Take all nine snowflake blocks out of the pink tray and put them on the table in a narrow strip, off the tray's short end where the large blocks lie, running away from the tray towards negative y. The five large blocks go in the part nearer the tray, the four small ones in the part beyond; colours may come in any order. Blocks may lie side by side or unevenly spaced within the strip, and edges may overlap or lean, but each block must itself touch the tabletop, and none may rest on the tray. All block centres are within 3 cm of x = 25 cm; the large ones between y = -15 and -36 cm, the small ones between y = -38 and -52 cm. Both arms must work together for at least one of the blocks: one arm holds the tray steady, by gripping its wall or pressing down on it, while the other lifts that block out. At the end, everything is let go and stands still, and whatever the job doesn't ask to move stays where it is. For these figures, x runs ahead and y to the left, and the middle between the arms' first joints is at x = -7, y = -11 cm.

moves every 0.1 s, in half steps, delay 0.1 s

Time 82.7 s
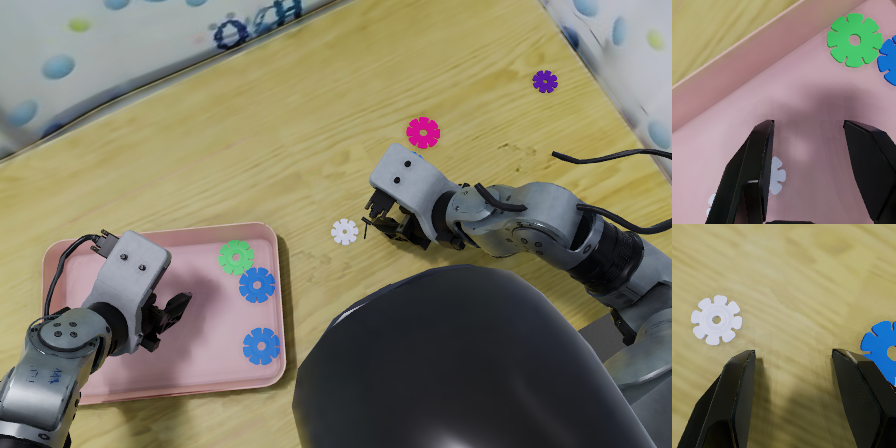C573 R515672309448578533555502583041e574636274 L456671286532581548586496448041e442612223

R478494486503490504500 L471504491
R477494488502492505500 L471506491
R476492490502492505500 L472504492
R478492491502494505500 L472504492
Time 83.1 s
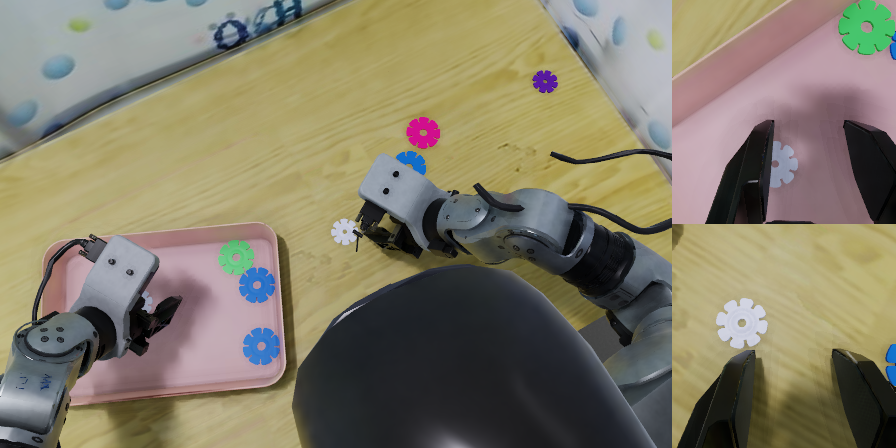C573 R512673306446578531551501586041e572636275 L453672285532581548586496448041e442612222

R480492492503494504500 L474504493
R481492492503494504500 L475504491
R483492493501494503500 L477504492
R485494494501494503500 L479502493
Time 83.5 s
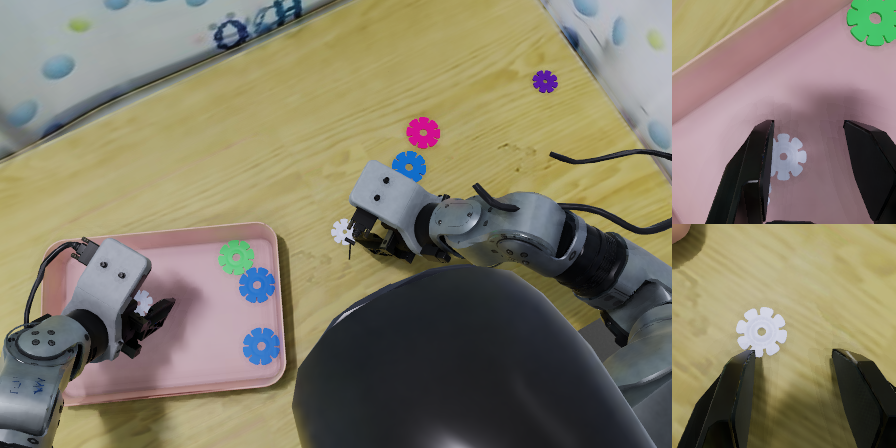C573 R510673305444578529548501588041e571637275 L452673285533581548585496448041e442612222

R485494494500496504500 L479502493
R487494495501496503500 L480502494
R488492498 L480502494
R488494496 L480502494
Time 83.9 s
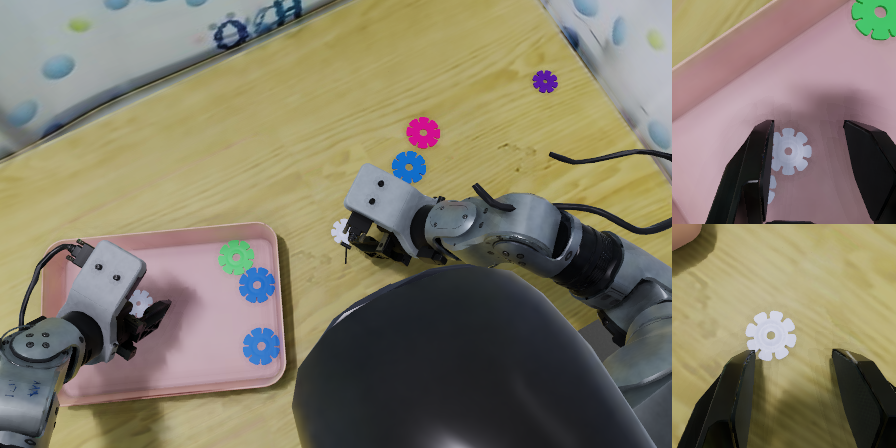C573 R508672304444578528546501589041e571637276 L450673284533581548585497448041e442612221

R489498494500496504500 L480504494
R488498496 L481504492
R488498498 L481504492
R488500496501498503500 L483504493
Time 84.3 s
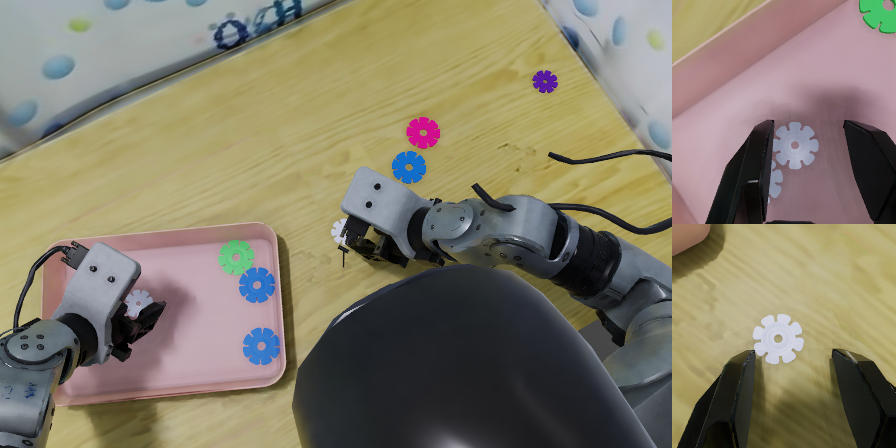C573 R507673303443578527545501589041e570637276 L449673284532581548585497448041e442612221

R488498496 L480504494
R488498496501496503500 L482506495
R488498498 L485506494
R489496499 L487504495
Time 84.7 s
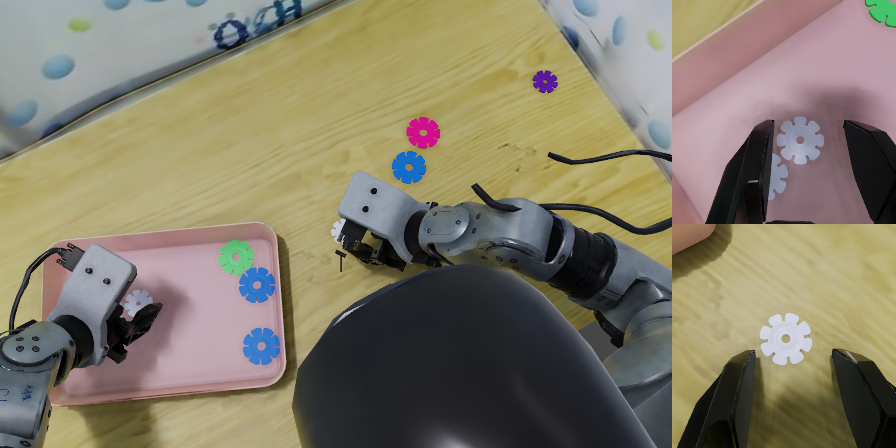C573 R506674302443578526543501590041e570637276 L448674284532581548586497448041e442612221

R491494500 L488502496
R490492502 L488502496
R490492502 L490502497
R493494501 L490502497
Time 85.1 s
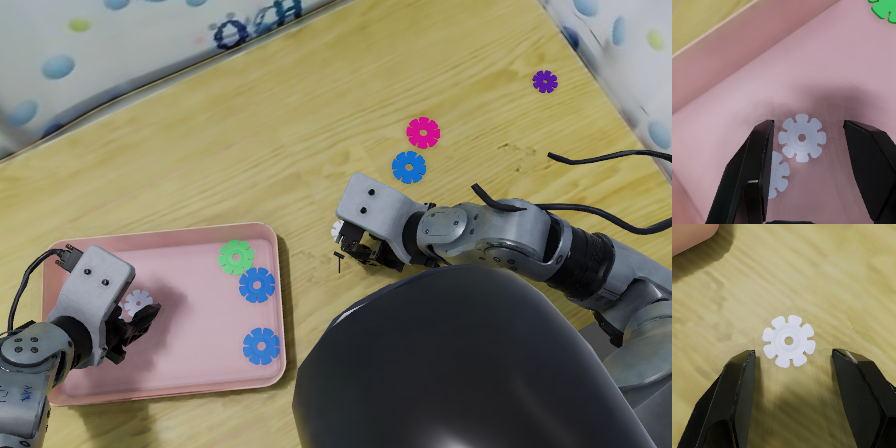C573 R506674302443578526543501590041e570637276 L447674284532582548586497449041e442613221

R493494501 L493502496
R495494502 L495500497
R496496500
hold
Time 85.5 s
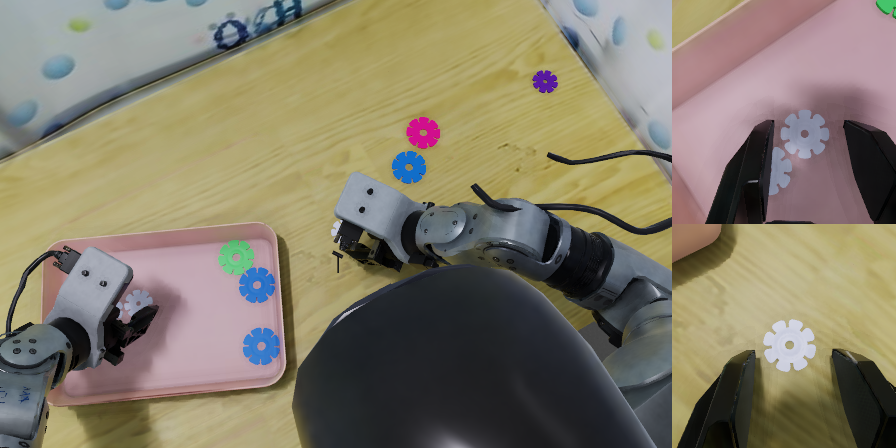C573 R505673302442577526543502590041e570637276 L446674283531582548586497449041e442613221

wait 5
R497506501 L497506494
R497510501 L492512489
R498512499 L494512490
R501516498 L496514495
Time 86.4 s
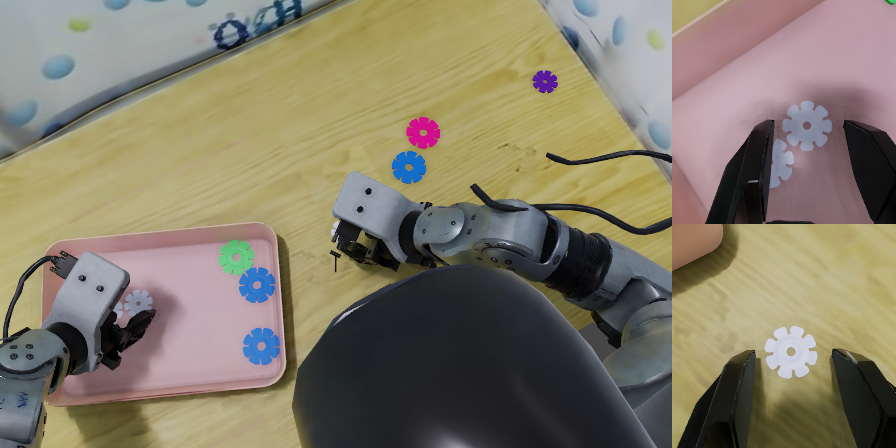C573 R505674303441576527543502590041e569637276 L445676282531582549586497450041e442613221

R501522498 L502518496
R504520497 L503516499
R505514498501500498495 L505510498498500499495
R504510497499500497495 L503506499498500499495
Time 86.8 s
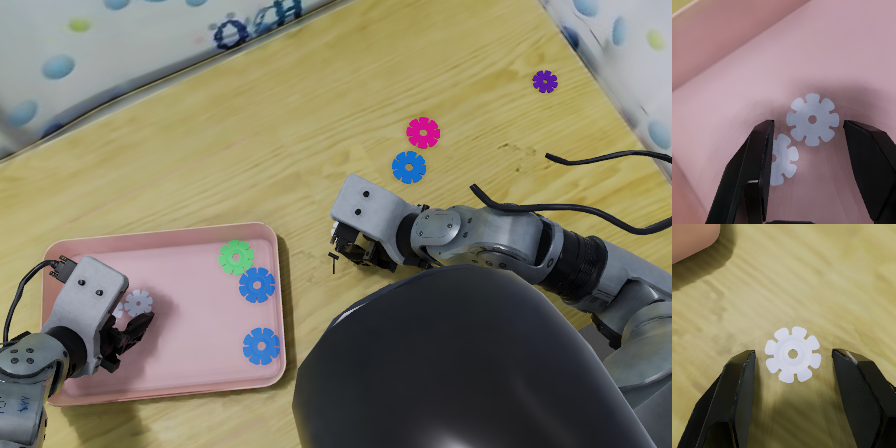C573 R504675303441576527543501590039e569638275 L445677282530582549586498450039e442614221

R505508496499498497495 L505506498498500499495
R506510497497498496495 L504506497498500499495
R505508494497498496495 L505506498498500499495
R505508496497500496495 L504506497498500499495
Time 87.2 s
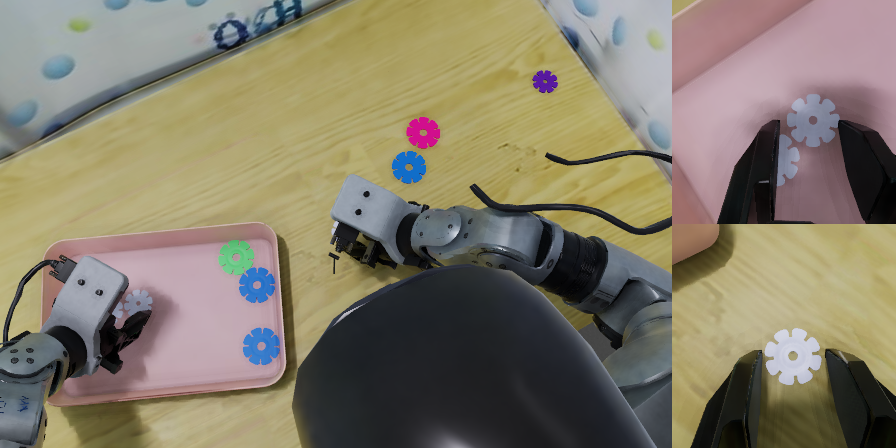C573 R504675303440575528543501590032e570637275 L445677282530582549586498450033e442614221

R505508494497500496495 L504506497498500499495
R505508496497500496495 L504506497498500499495
R505506496496500498495 L505506496498500499495
R505506496498500499495 L504506497498500499495
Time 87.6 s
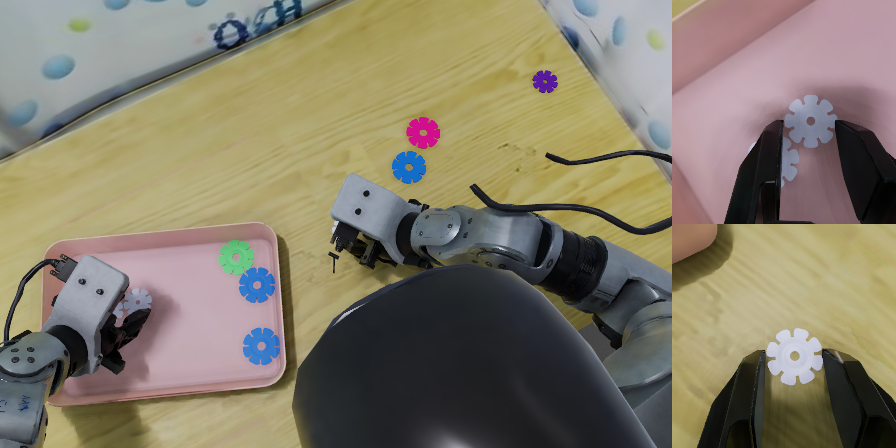C573 R504675303441575528543501590029e570637275 L445677282531582549586498450030e442614221

R503506495498500499508 L502506496498500499508
R502494496 L502494496
R501482498 L505482498
R499470497 L504470500
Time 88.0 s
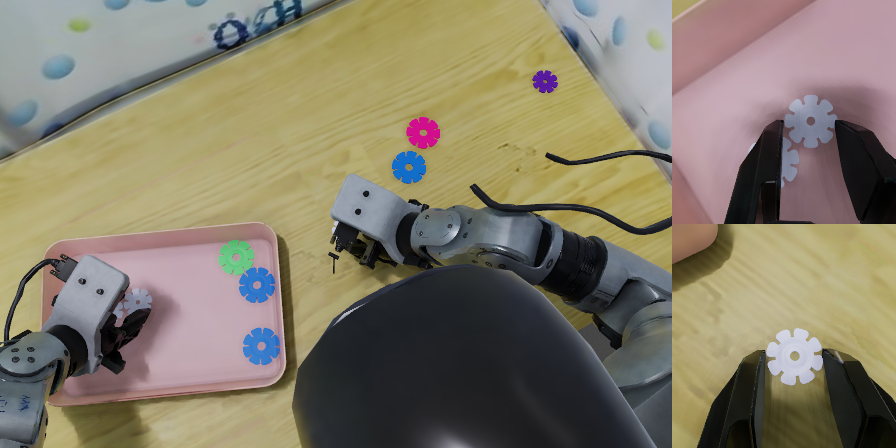C573 R505675302442577526542501591030e569637276 L445677281530583548586498450030e442613221

R495462504 L502462505
R490456511504502505500 L501458512
R492466511504502505500 L499468511
R493478510504502505500 L499480511
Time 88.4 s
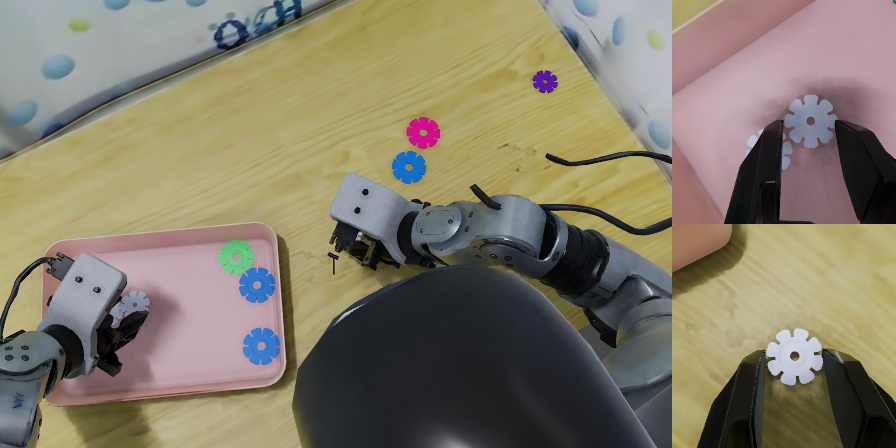C573 R505672301443579525542502591030e568638277 L445673281530583546586497450030e442611220

R493484510503502506500 L499484511
R490484511505500507500 L497486510
R490484511505500507500 L498486508
R492484511505502507500 L497486510
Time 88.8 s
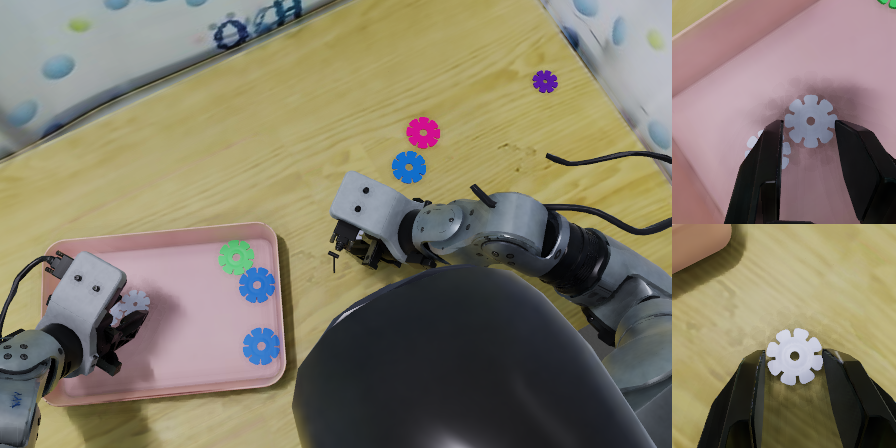C573 R505671302443578525542502591030e568638277 L446673281530583546586497450030e442610220

R494488508504502505500 L498490508
R496490507 L499492506
R496496503 L498496504
hold
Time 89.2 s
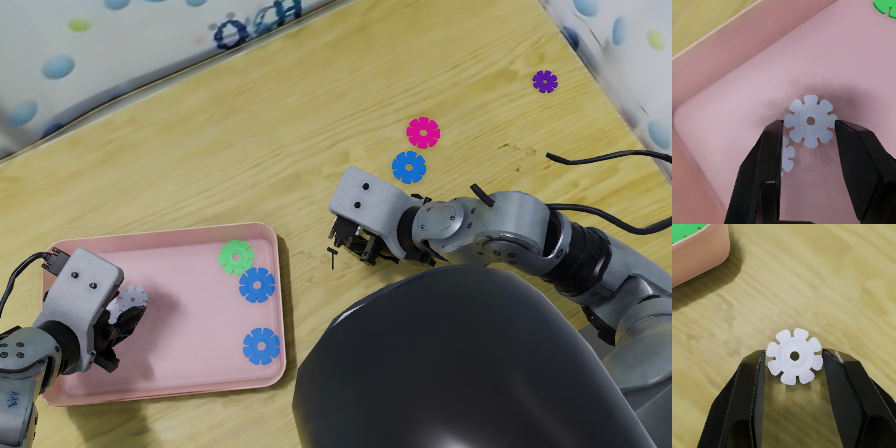C573 R504670303442577527543501590030e568637277 L445672282530582548586498450030e442610220

hold
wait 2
R511500506500504500500 L510498503
R522502514500510500500 L521496507
R529502518500512500500 L530496507
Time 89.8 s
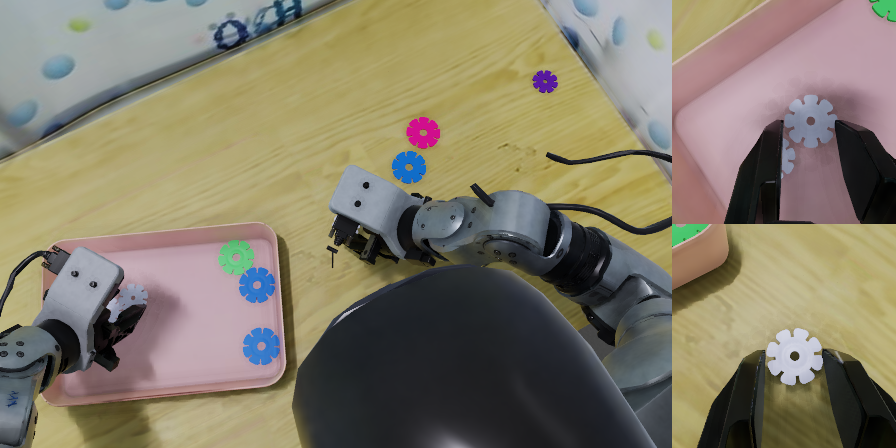C573 R505670303442577527544501590030e568637277 L446671283530582548586498449030e442610220

R528500519500514500500 L530496507
R530498520500514500500 L530496507
R530498520500514500500 L532496508
R529500518500512500500 L530498507
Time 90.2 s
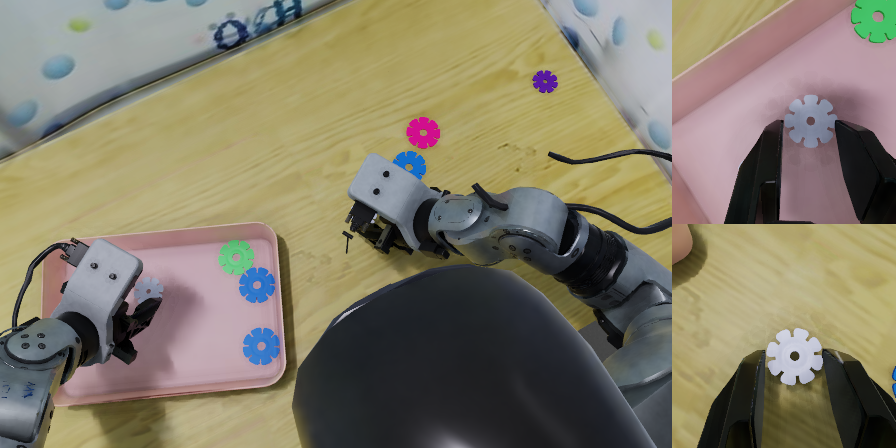C573 R510670307445577532552502585030e571637275 L451670284530582549586499450030e442610221

R529500518500514500500 L532498508
R529500518500514500500 L532498508
R530500520502514501500e521490495 L535498507
R531500519502514501500e522488496 L535498507
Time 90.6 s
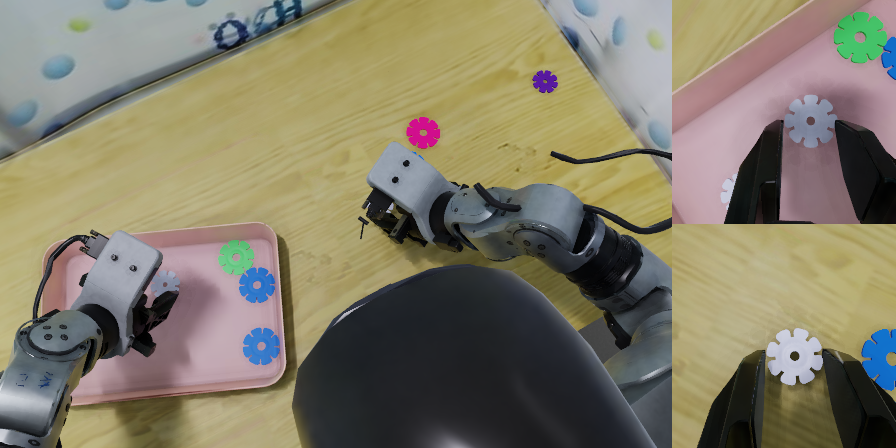C573 R515670309447577536558502581030e573637273 L455669286530582549586498450030e442610222

R531502519500514500500 L535496507
R529502518497516501500 L535496507
R530502520500514500500 L533498506
R533502519500514500500 L533498506
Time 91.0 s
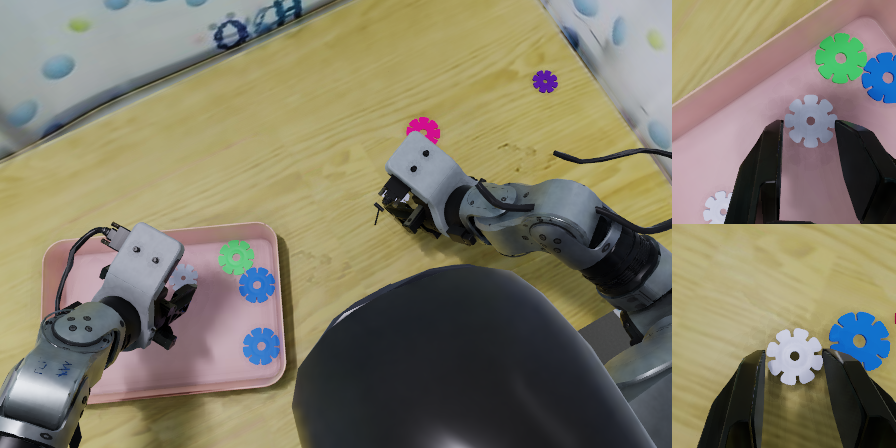C573 R519670312450576540564502576030e576636273 L460668287530582549587498450030e442611224

R533502519501514498500 L533498506
R534502520501516498500 L533496506
R534502520500516500500 L535496507
R534502520500516500500 L535496507
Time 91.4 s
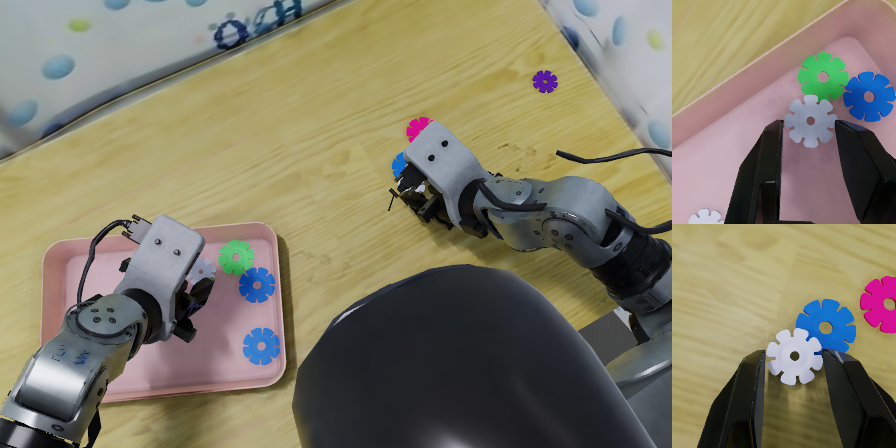C573 R525670316454576545571502570030e578635271 L466667289530582549587498450030e442613226

R535502523500516500500 L535498507
R533502519499514497500 L531498505
R533502519499514497500 L531496505
R535504519499514497500 L531496505
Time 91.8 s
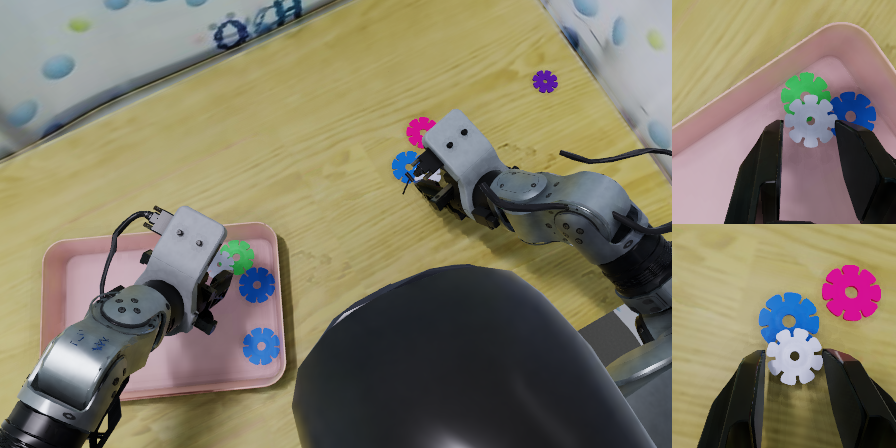C573 R529670319457576549577502564030e579635270 L471666291530582549587498450030e442615229

R538504518499516497500 L536496505
R537504520500516500500 L536498505
R537502520500516500500 L536496505
R537502520500514500500 L533496506
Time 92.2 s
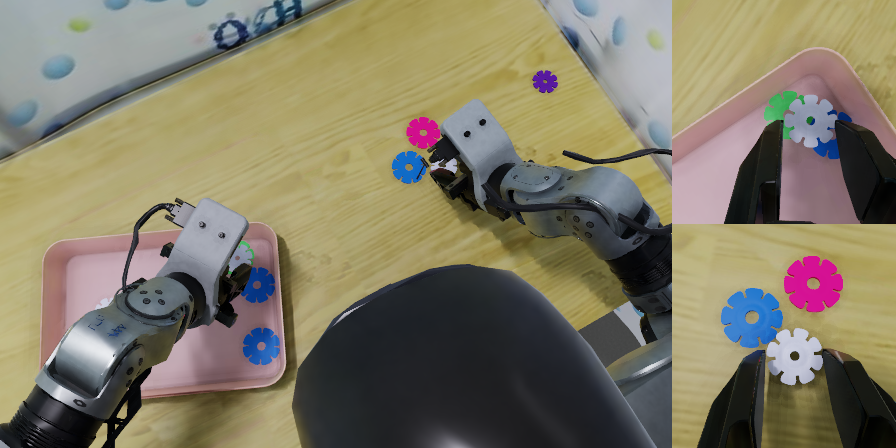C573 R535671322462576552582502557030e580635269 L476665293530582549587498450030e443617233

R534502520501514498500 L531496505
R534502518499514497500 L531498505
R535502519499516497500 L533500506
R537502520498516499500 L535502507
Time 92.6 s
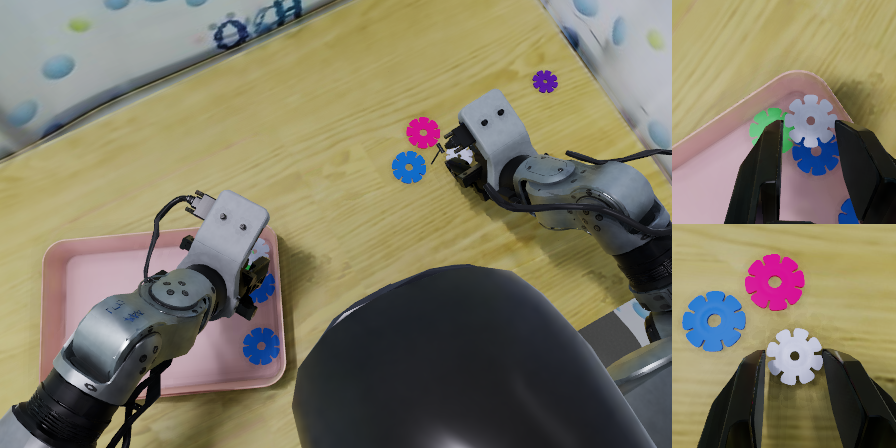C573 R539671325466576555586502551030e580634269 L481664294530582549587498450030e445619236

R537504520498516499500 L533504506
R535504519500514500500 L531504505
R537502520501516498500 L532504503
R535500519501514498500 L529502504
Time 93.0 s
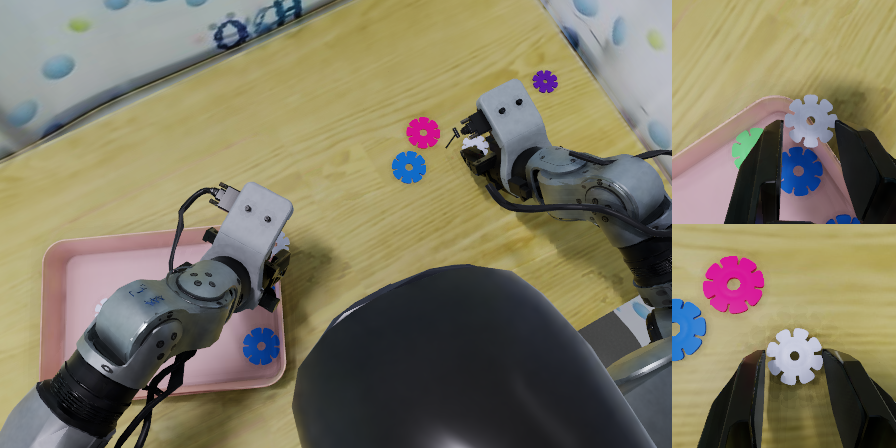C573 R544671328471577557590502543030e581634269 L486664296530582549587498450030e447622240

R537500520501514498500 L529508504
R537500520501514498500 L529512504
R538500522501516498500 L529516504
R539500520501516498500 L529516504
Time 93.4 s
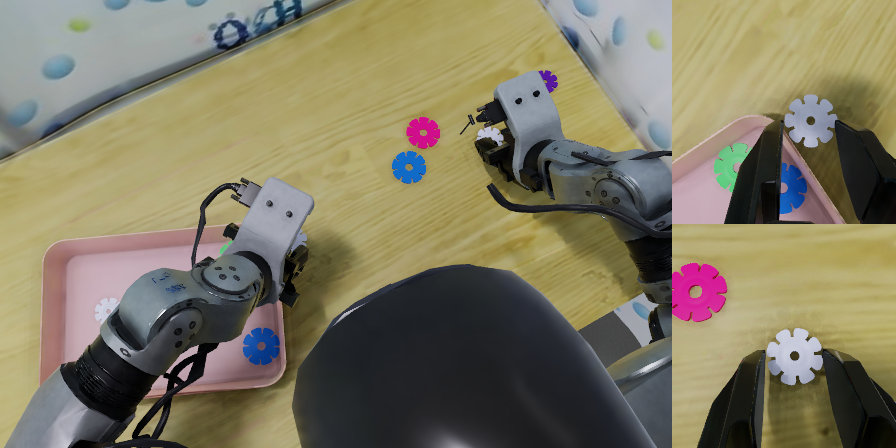C573 R549672331475577559593503536030e581634269 L491666297530582549587498450030e449624244

R540500523501516498500 L530514507
R541500521501516498500 L529514509
R538498522502516496500 L528512508
R539498520502516496500 L528514508
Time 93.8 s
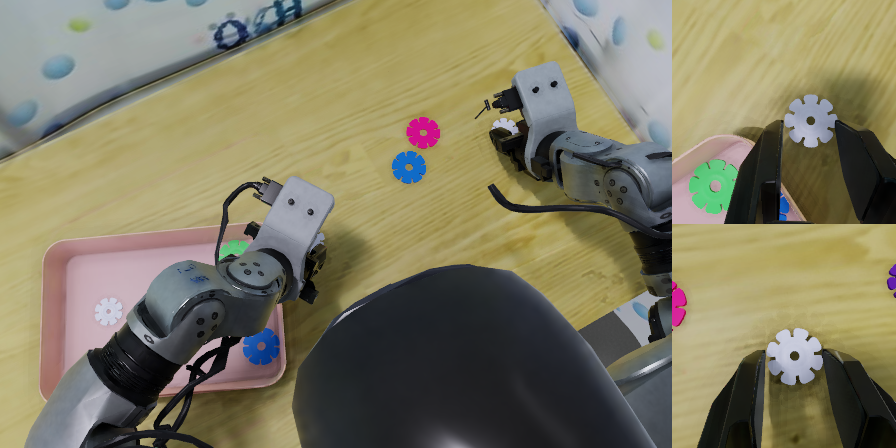C573 R554672334480577561596503528030e581634270 L496668298531583547587497450030e452627246

R539498520502514496500 L529514509
R541500521499516497500 L529514509
R540500523502516496500 L529514509
R541500521502516496500 L529514509
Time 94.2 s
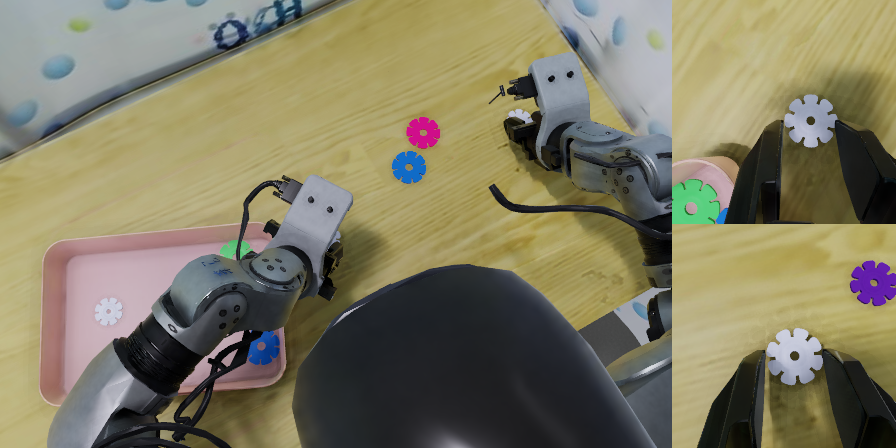C573 R558672338485577562598503520030e580633271 L500671300531583547587497450030e455629249

R543500521502516496500 L529514509
R539498520501514498500 L528514508e527518509
R537502520502514496500 L526516507e525518509
R536508517500512496500 L522518505
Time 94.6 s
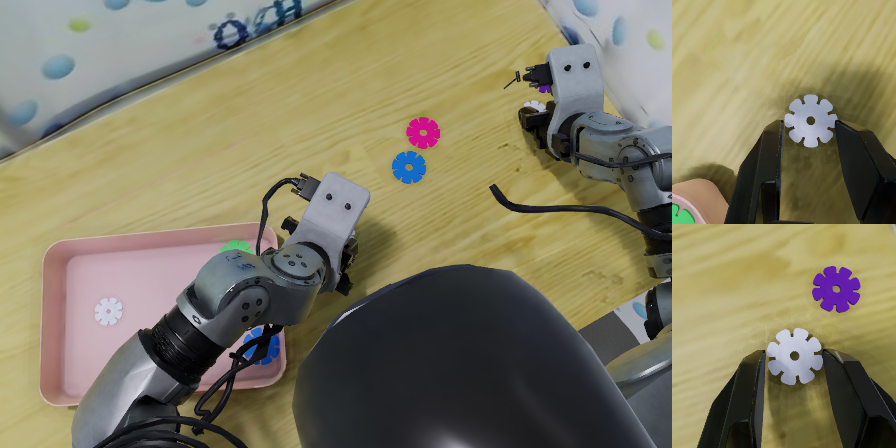C573 R564673340490577563599503512030e580633272 L504673301530582548587497450030e458631250

R526512511502508496500 L517518502
R517514507 L512520499
R510512503 L511516497
R509512500 L511512497
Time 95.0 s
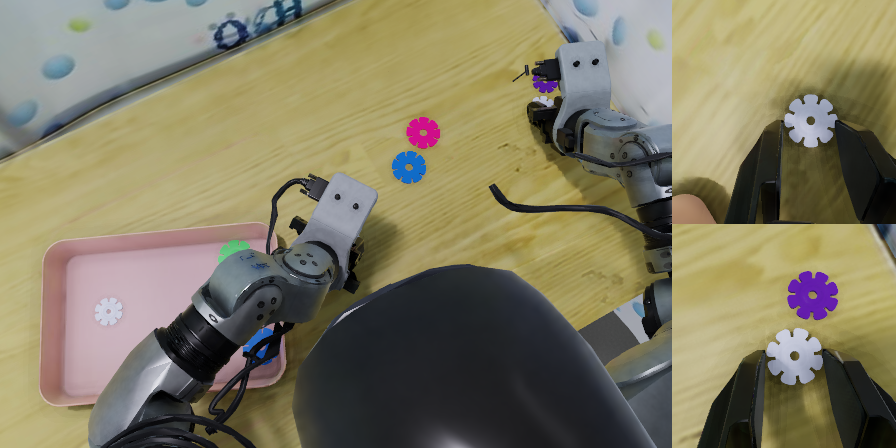C573 R566675342493577564600502508030e579633273 L505676302529583548587498451030e460633251

R507506499499502497514 L513506498501504498514
R510504498499502497512 L511504497501504498511
R508504497497500496506 L512502495501504498506
R508504497 L512502495
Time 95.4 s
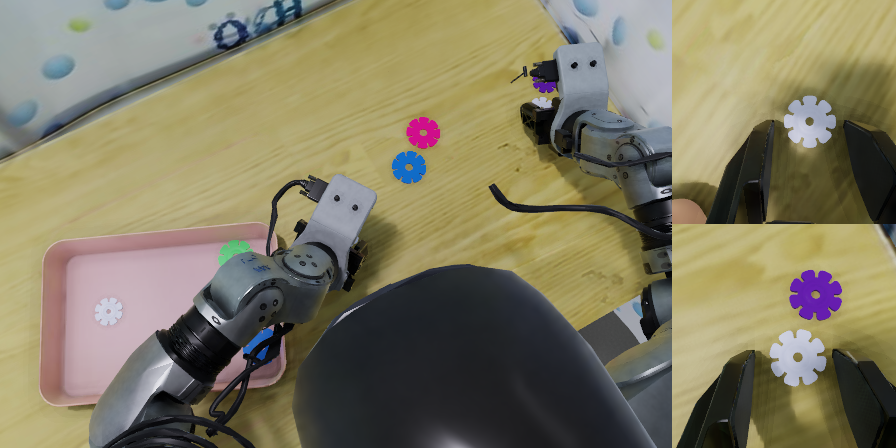C573 R565675342492576564600503508041e579633273 L505677302530582548587498451041e460633250

R509504496 L511500497
R509504496 L511500497
R506502497 L505488496
R505498498 L498478495
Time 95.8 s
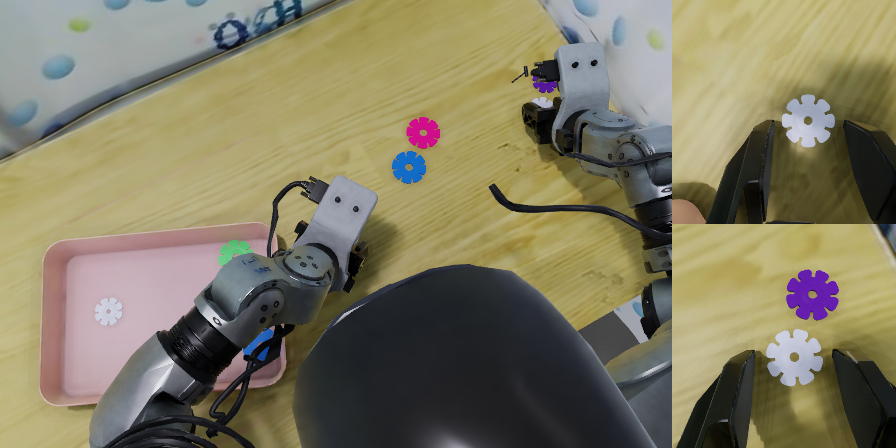C573 R566675342493577564600502509041e579633273 L505677302530582548587498450041e460633250

R504496500 L494470495
R502494501 L482470495499500502500
R501492503 L479474493
R500490504502502501500 L475478491
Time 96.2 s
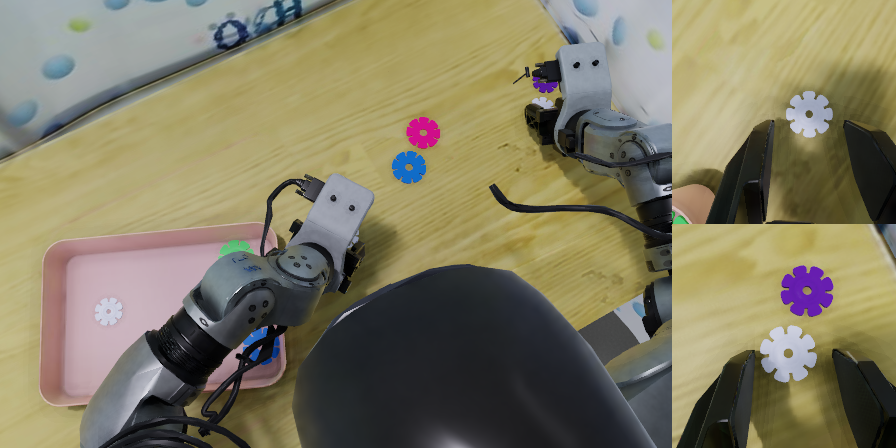C573 R567675342494578563600501509041e579633273 L503673301530582548586498450041e459632250

R499488506 L475478491
R498484508 L475476491498500499500
R493484510503502504500 L477476492
R494482511 L475478491
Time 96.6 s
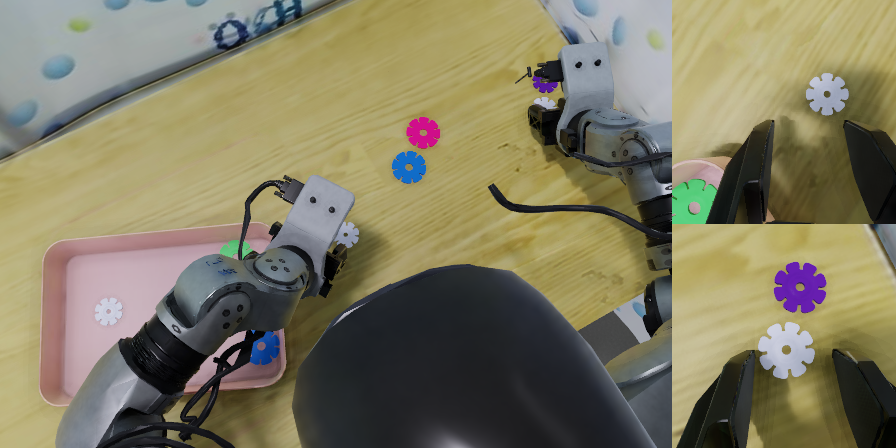C573 R568675342496578562600500508041e579633273 L498670299529583548587498451041e455629248

R494482511 L477478492
R494486511 L475480491
R496484516503502504500 L475482491500500500500
R499486515 L472484492
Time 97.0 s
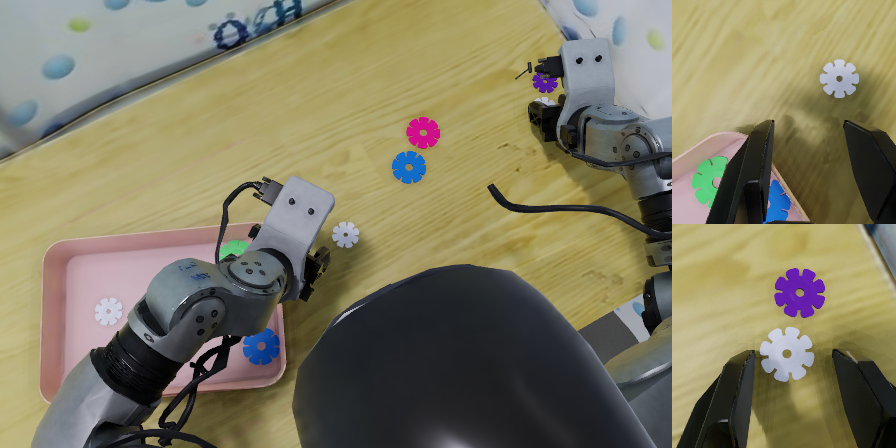C573 R567673343496578562600500507041e579632274 L493667298528583548587499451041e451626245

R500490513 L473486491498498499500
R498490512503504504500 L473486491
R497490514 L473492488
R498490512501504503500 L470496489
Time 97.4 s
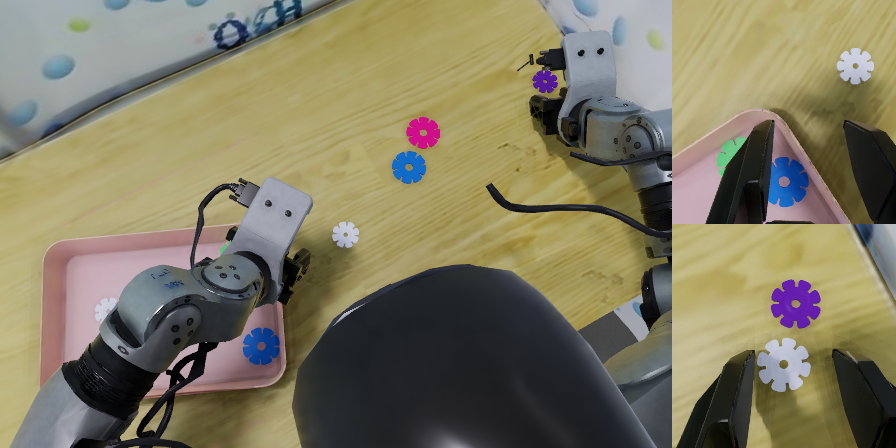C573 R568673344497579562600500505041e579632276 L488665296528583548587498452041e449624243

R498492512 L467500489499498502500
R498492512 L467498494
R500492513502504501500 L468498492
R499492515 L467498494
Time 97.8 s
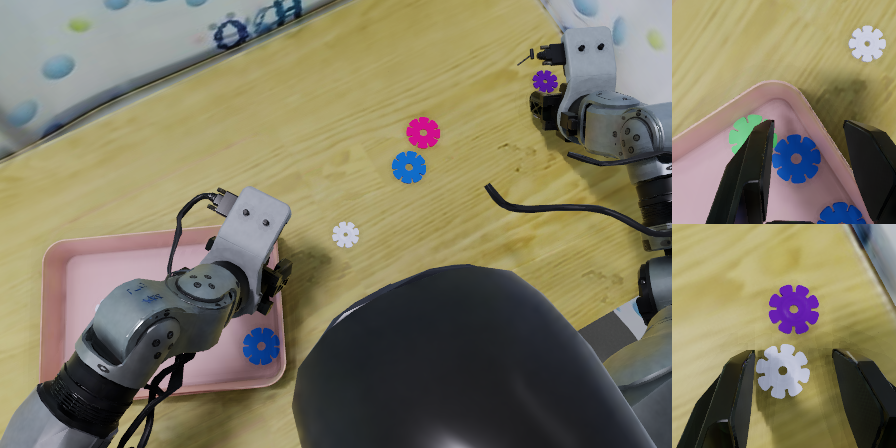C573 R568673345497579561600501503041e578631277 L483665293528584546588497452041e446622238

R497492514 L467498494
R498494512 L467498494500498500500
R500492513502502501500 L467500494
R499492515 L467502494
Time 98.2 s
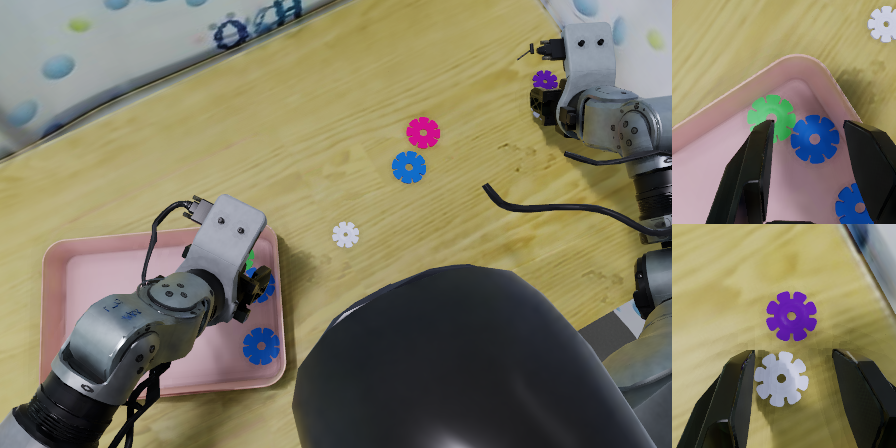C573 R568673346499580560600500502041e577631279 L478666292528584545588497452041e444619234

R499492515502504501500 L464504495
R499492515 L462504496501496503500
R499492515 L462504496
R498492512502502501500 L461506493
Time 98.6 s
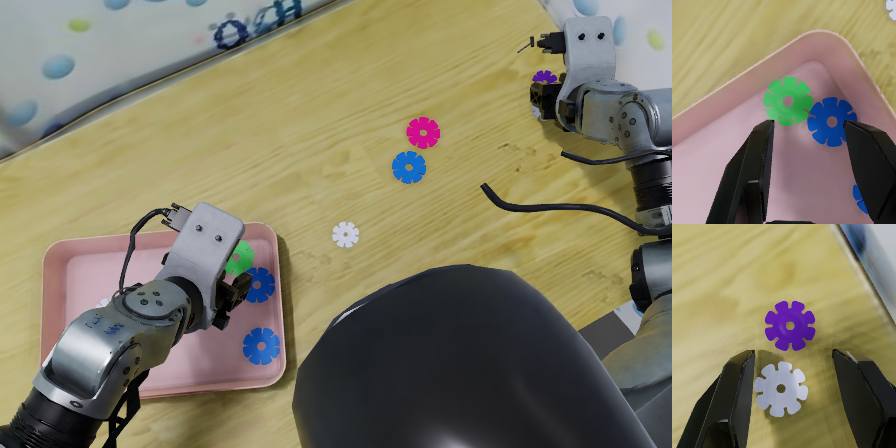C573 R568673347499581559600501500041e576630280 L473666290528585545588497452041e443617231

R499490515 L461506493
R499490515 L463506494499496502500
R500492513502502501500 L463506494
R496490516 L462508491
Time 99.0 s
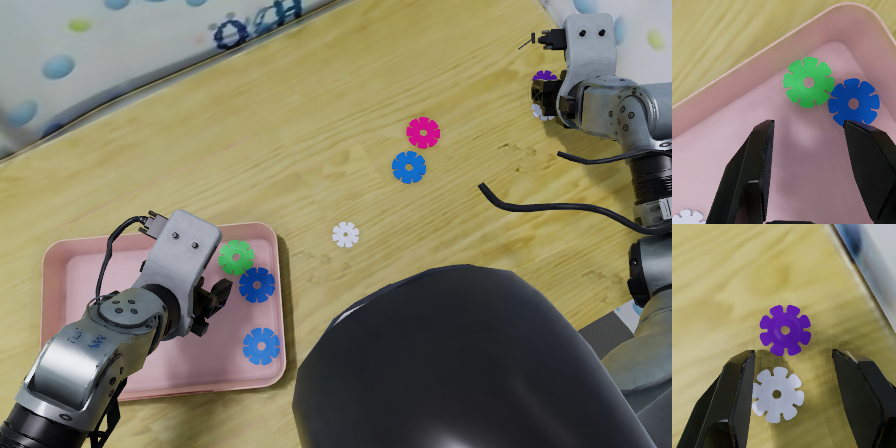C573 R569673348500581558600500499041e575629282 L467668289527585545588497453041e442615227

R498490517504504502500 L460508490
R499492515 L460506490
R499492515 L459506492499496502500
R496490516502502501500 L459506492
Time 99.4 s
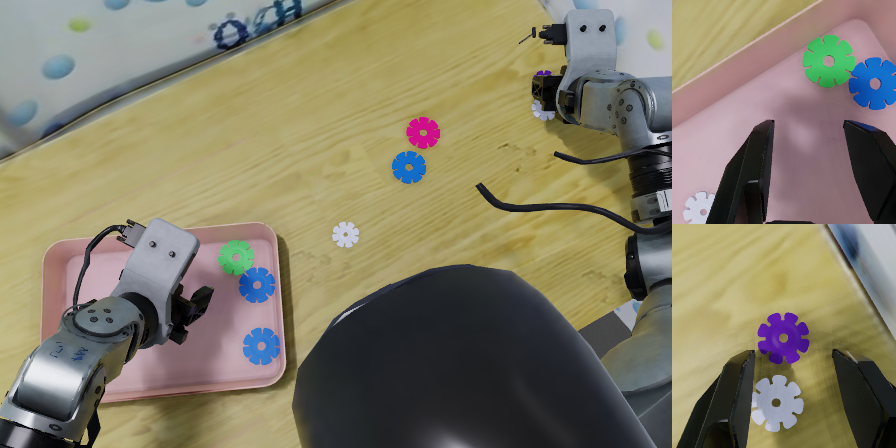C573 R569673349501581558600501497041e575629283 L462669287527585545588496454041e442613225

R496490516 L457506491
R498490517 L458506489
R500494513502502501500 L458506489498496504500
R499492515 L460506490
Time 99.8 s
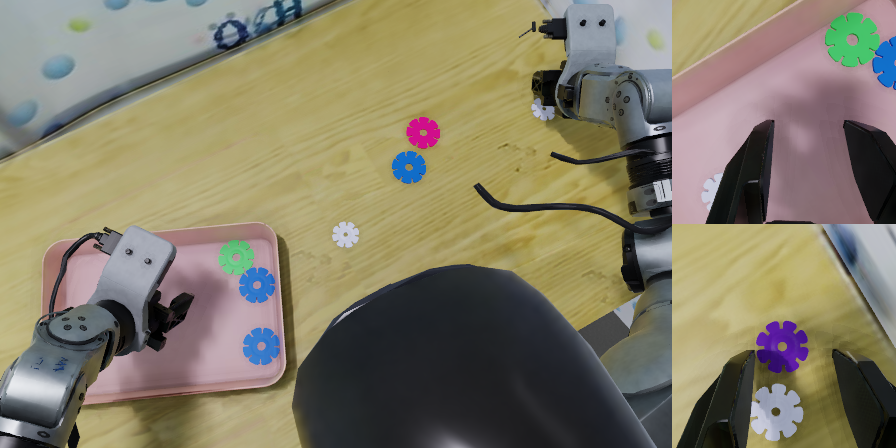C573 R569673351502582557600500496041e574628284 L457670285527585545589496454041e442612223

R498492517 L458506489498496504500
R498492517504502500500 L456508488
R498490517 L456506488
R496490516503502499500 L458506489498496504500
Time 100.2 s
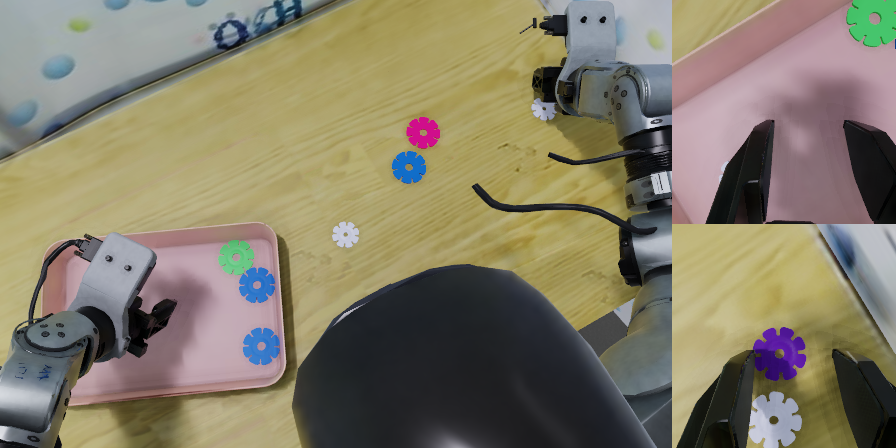C573 R570674352503582557600501494041e573627286 L452671284527585544589496454041e442611222

R494492515 L460504490498496504500
R497492514502502501500 L463506489498496504500
R498492512 L464504490
R497490514 L472502492
